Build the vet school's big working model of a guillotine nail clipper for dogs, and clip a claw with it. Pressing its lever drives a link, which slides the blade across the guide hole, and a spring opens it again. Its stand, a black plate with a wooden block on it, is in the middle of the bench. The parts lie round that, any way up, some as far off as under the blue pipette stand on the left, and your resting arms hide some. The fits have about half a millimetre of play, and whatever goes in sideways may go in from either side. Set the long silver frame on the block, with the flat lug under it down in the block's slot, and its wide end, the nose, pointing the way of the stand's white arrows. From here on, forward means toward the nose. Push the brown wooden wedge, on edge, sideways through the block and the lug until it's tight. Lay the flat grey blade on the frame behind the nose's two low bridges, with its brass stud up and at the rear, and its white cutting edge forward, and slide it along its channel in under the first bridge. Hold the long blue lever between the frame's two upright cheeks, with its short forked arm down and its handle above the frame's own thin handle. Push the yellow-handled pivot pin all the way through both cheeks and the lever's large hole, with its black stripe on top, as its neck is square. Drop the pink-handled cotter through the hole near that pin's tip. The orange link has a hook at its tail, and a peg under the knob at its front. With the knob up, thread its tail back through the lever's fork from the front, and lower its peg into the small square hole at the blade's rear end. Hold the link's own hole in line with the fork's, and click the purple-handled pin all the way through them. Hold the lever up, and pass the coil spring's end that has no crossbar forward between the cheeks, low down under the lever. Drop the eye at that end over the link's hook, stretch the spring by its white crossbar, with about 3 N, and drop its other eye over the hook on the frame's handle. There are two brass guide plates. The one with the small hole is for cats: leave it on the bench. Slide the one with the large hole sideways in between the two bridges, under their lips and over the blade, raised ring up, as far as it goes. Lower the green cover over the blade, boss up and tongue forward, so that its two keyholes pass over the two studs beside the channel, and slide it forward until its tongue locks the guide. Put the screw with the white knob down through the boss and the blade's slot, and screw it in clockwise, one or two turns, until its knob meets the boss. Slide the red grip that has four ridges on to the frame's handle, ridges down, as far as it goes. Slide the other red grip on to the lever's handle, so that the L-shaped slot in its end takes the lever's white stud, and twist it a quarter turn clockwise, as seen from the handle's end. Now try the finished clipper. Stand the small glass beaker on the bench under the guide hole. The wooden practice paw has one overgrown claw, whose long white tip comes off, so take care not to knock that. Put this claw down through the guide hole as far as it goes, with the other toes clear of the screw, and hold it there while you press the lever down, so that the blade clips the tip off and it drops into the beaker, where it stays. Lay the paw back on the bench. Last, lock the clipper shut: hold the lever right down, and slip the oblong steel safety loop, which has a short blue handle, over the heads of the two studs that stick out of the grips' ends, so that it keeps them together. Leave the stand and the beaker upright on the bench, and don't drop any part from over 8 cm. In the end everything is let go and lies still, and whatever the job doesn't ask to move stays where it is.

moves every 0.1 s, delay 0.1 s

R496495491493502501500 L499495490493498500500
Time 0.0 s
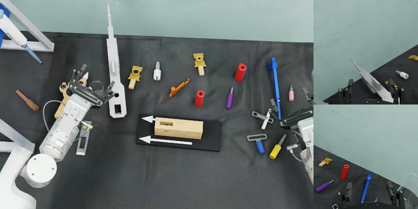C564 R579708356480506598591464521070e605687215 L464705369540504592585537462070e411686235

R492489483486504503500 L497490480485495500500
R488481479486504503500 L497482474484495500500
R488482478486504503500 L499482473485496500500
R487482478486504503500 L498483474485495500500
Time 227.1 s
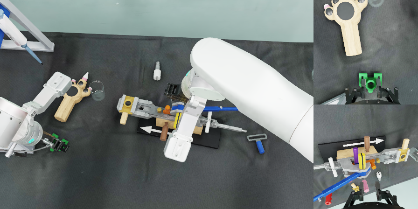C564 R513699349483595527406476525025e579623276 L435732337513596523586501449021e396633260

R516491510496514512500 L524476509501515499490
R516491511496514512500 L525481509501517499490
R516492512496514512500 L526483509501518500490
R516493512497514512500 L526482511501517500490
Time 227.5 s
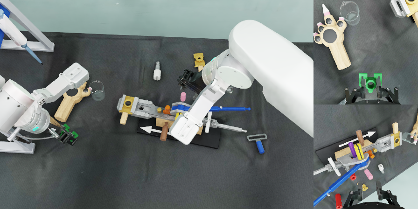C564 R519694353470592526421461546028e587625273 L445723341519596519570501429021e400629265

R517494512498515512500 L529482511500517499490
R517495511498515512500 L529482511501518500490
R516497509498513512500 L530482512501518500490
R516498510498513512500 L531482511501517500490
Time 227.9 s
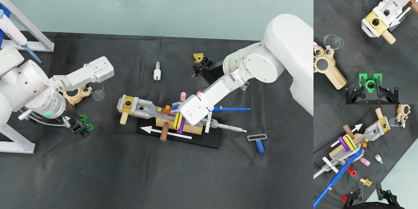C564 R524692357461587531438451560028e593628271 L456717344524596515552500415021e406625270

R516500511498514512500 L532485512501517500490
R516501511498514512500 L533488512501518500490
R516502510498513512500 L533492512501518501490
R517503511498513512500 L533495511501518501490
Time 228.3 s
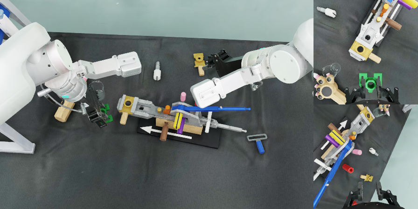C564 R530691362453580537460443572028e599632268 L469711348527596509528501404021e416621277

R517505511498514512500 L533500511501517500490
R518507512498514512500 L531504510501517500490
R517508511498513512500 L529507507500517501490
R516508510498512510500 L526507506500515501490
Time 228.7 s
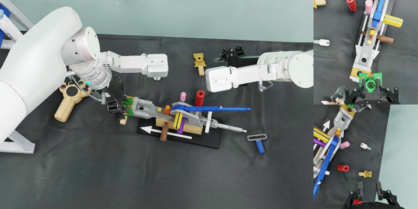C564 R535692366447571546485439578028e604636265 L482711352528596503502502400021e429622284

R513507507498509507500 L519507504500510501490
R512506507498509507500 L514506503500508501490
R512506508498510508500 L513506503500508500490
R513507507498509507500 L513505502500507500490
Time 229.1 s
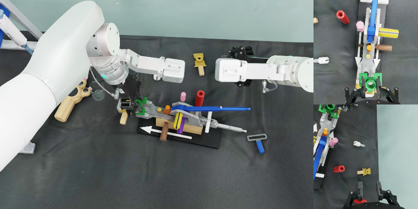C564 R539694369445566551504440580028e606640263 L489712354528596499486503401021e439625287

R509506505499505504500 L508504501499504500490
R508505504499505503500 L506503500499502500490
R508504504499506504500 L504503500500502500490
R508505504499506505500 L505503500500503500490
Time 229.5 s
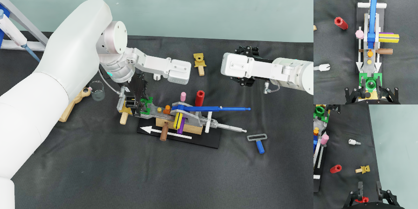C564 R542696371445563555515442580028e607643262 L492713355527596497481502402021e444627288

R506505503499505505500 L505502500
R507506504499506504500 L505503500500502500490
R507504503499504502500 L504502499
R504502500 L502502499e506497501
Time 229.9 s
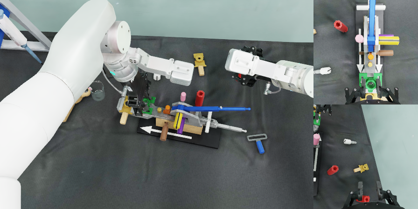C564 R544697373446560559524444579028e607645261 L493714355527596496478503403021e446628288

R503500501 L501501499e505496500
R503500501
R503500501
R503500501 L502500500
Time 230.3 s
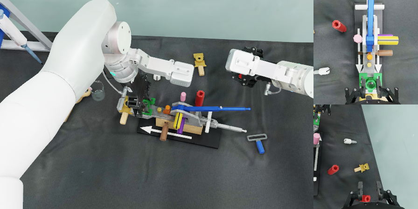C564 R544697373446560559524444580028e607645261 L493714355527596496478502403021e447627288

R502501501 L502500500
hold
hold
hold
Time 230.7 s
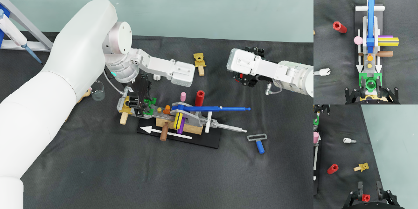C564 R545697373446560559525445580028e607645261 L494714355527596496477502403021e447627288

hold
L499503501499501500490
L498505502
L498507501498500500490
L499506499
